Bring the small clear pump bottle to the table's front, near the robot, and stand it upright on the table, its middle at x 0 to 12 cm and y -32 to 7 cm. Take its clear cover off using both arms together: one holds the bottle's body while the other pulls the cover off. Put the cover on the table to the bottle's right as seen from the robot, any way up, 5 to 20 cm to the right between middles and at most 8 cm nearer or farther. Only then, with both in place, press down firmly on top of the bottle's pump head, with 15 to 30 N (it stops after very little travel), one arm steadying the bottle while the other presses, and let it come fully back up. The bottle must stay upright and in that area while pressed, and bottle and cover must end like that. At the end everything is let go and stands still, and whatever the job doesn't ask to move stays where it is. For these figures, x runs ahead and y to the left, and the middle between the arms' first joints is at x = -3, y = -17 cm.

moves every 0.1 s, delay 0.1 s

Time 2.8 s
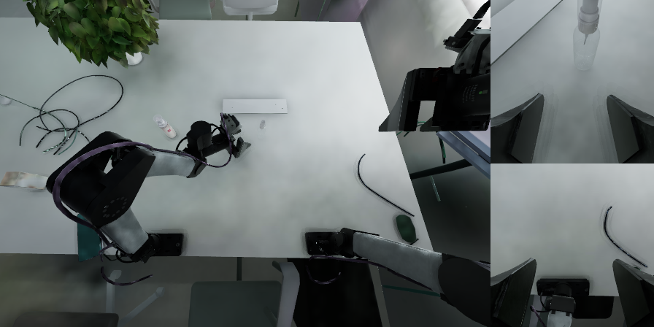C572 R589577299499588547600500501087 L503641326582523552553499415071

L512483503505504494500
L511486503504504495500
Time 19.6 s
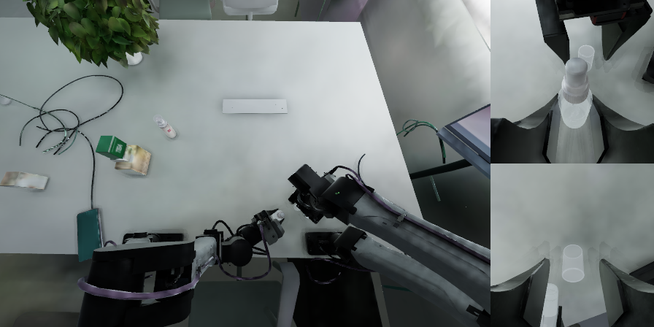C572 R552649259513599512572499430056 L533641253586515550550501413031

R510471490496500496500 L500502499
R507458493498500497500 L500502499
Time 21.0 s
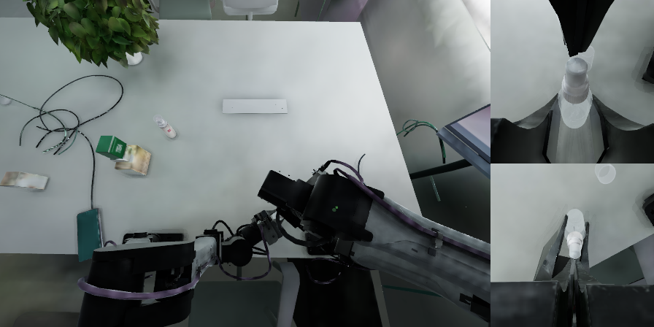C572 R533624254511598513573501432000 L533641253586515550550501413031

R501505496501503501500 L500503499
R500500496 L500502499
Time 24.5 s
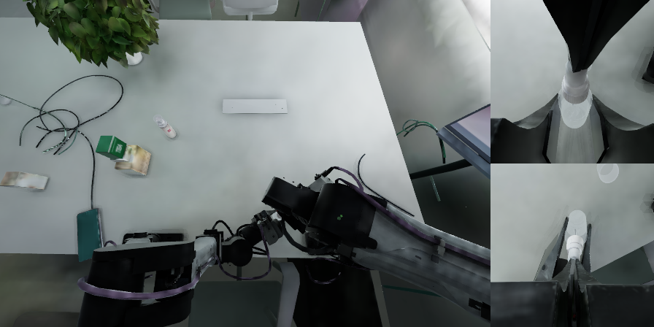C572 R533625253508599515571505430000 L533641253586515550550501413031

R506516498496500493500 L500502499
R506516498496500493500 L500502499
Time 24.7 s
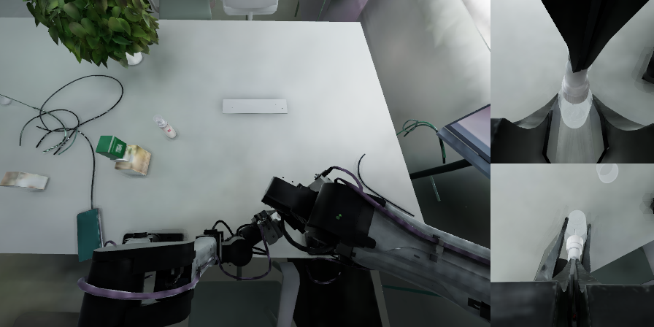C572 R533625253508599515571505430000 L533641253586515550550501413031

R506516499496500493500 L500502499
R506516498496500493500 L500502499
R506516498496500493500 L500502499
R506516498496500493500 L500502499
R506516498496500493500 L500502499
R506516498496500493500 L500502499
R506516498496500493500 L500502499
R506516498496500493500 L500502499
R503510500497499494500 L500502499
R501505502497499495500 L500502499
R501498502497499495500 L500502499
R501491501498499495500 L500502499
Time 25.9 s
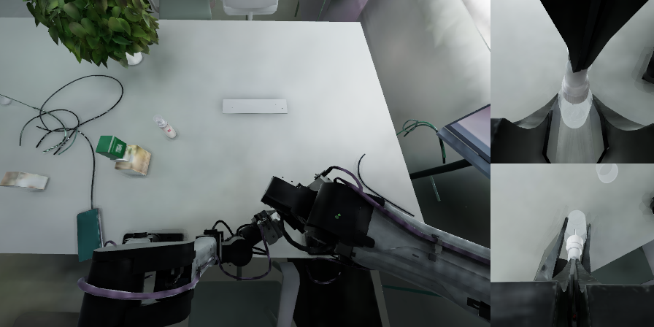C572 R533625253510599514571503430000 L533641253586515550550501413031

R502481502498499496500 L500502499
R503470503498499497500 L500502499
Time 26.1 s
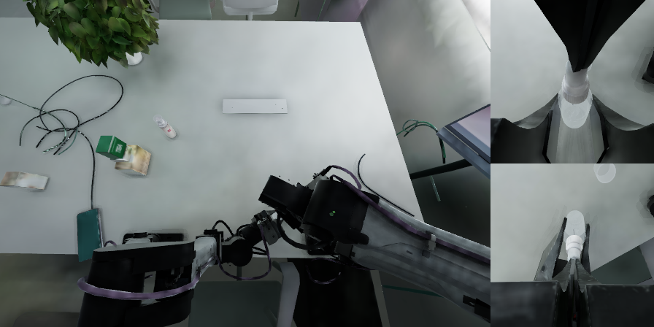C572 R533624253511598513571501430000 L533641253586515550550501413031

R512465513499499498531 L500502499
R523467520498499496531 L500502499
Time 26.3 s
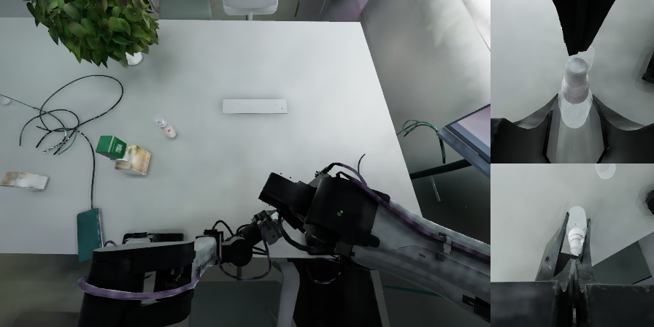C572 R532618254509599514571504430008 L533641253586515550550501413031

R535473527498499495540 L500500499
R539475530498497496538 L500498499
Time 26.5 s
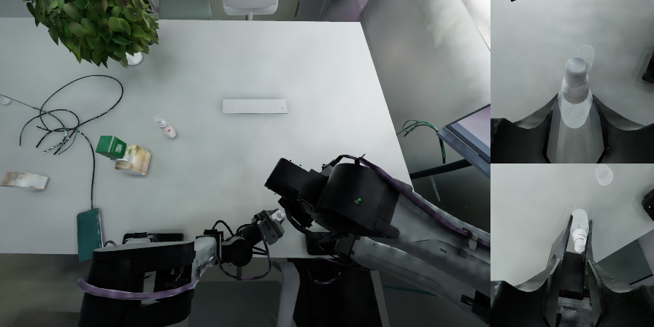C572 R538614261512599513568501427046 L533641253586515550550501413031

R535479527499495497540 L500498499500501501540
R529481522499493498532 L500499499500501501540
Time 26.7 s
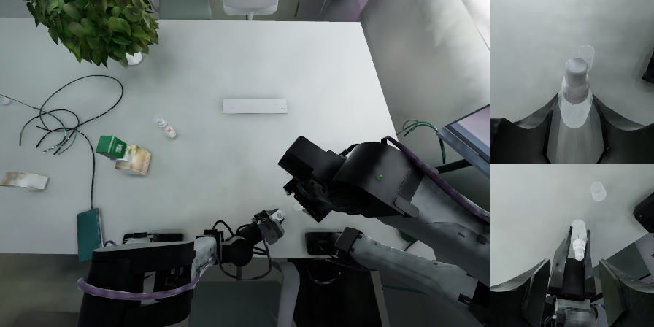C572 R543612265513599511567500425071 L533642253585516550550502413035

R517486512500492498517 L495494496500501499540
R509490506500493499507 L500469493501501488509
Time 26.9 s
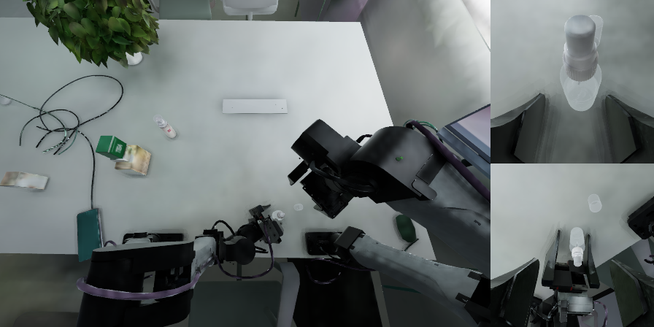C572 R546610267513599511568500427086 L530648253583525550550507414071

R505493502500495499500 L491464486501501487515
R503493503501496499500 L484459482501501487512
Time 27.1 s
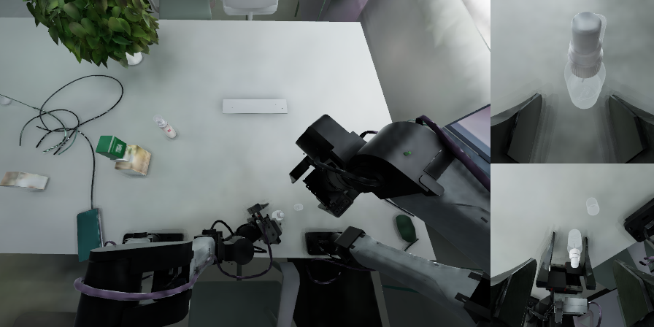C572 R546610267513599511570499429087 L527648253582526551551507414079

R502493503 L480447476498501491508
R502493503 L479435475494501495500
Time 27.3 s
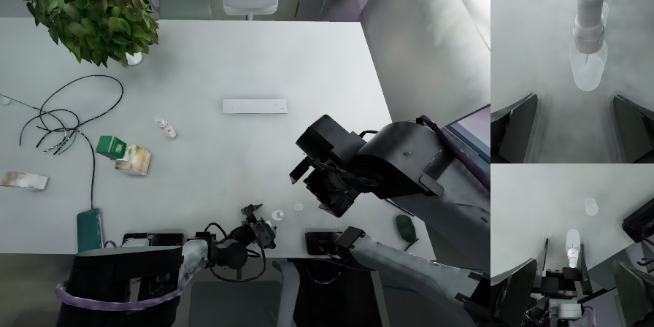C572 R547609267513599511571499430087 L521648249581530550549510414086

R502495503 L485430479493500494500
R502498503 L491433483492498493500
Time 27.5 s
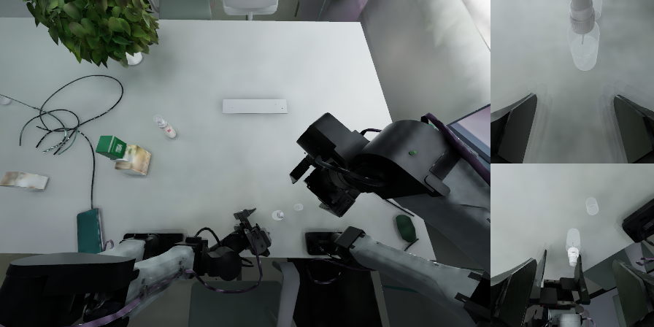C572 R546608267512599512572499431087 L515638245580535548548510413086

R502499502 L498457489493498493500
R502499502 L508466493495498490500
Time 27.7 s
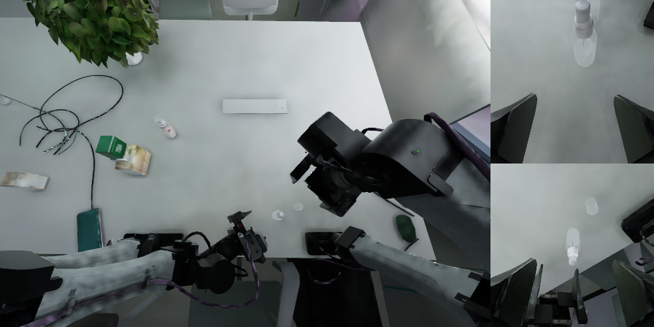C572 R547608267512599512572499431087 L511637244577541548547512413086

R501500502 L520462495496498484500
R501501502 L528453494496499478500
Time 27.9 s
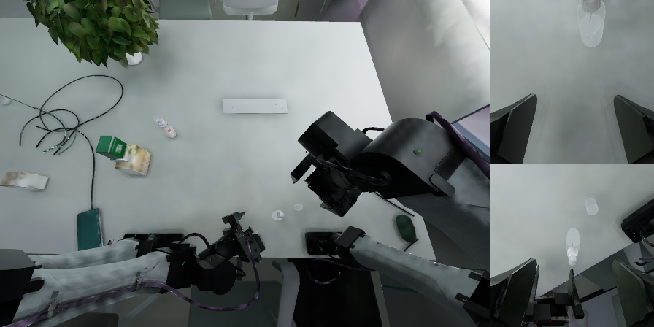C572 R547608267513598512572499431087 L507642244573548548547516413086

L533447494496499474500
L536444494496499472500
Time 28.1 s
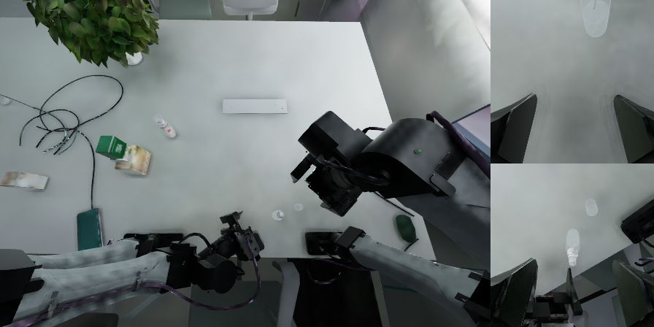C572 R547608267513598512572499431087 L507642244573549548547516413086

L535446494497499473500
L530453495497499476500
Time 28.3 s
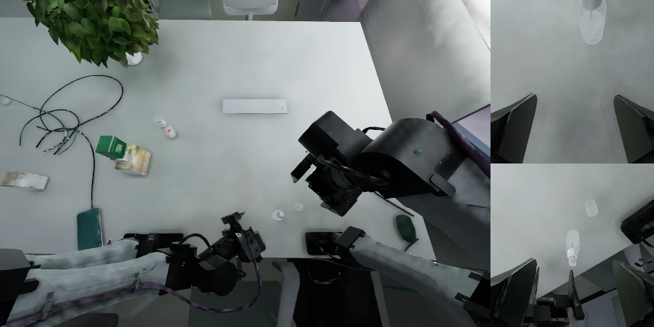C572 R547608268513598513572499431087 L510637244575545548548512413086

L524463497498500479500
L519471499498500483500
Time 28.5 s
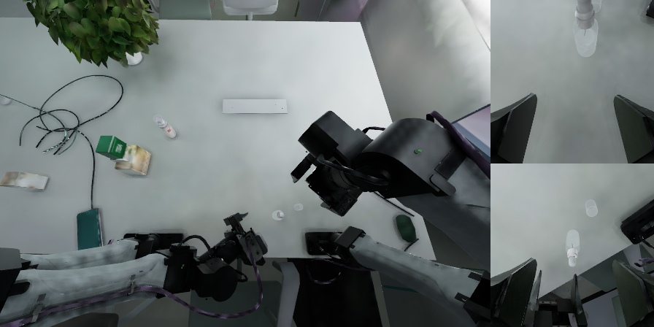C572 R547608268513598513572499431087 L512634243577542548549509413086

L516475499499500485500
L514479499499500487500
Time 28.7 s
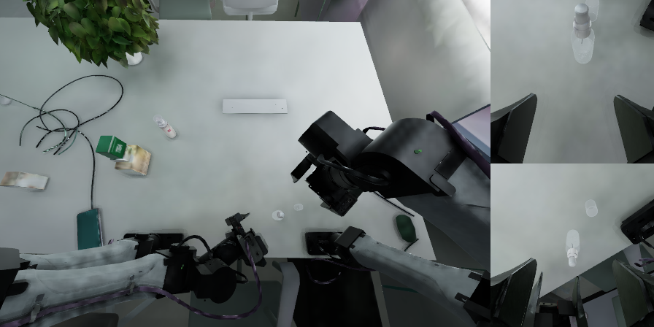C572 R547608268513598513572499431087 L513633243578539548549507413086

L511482499499500489500
L509486499499500492500
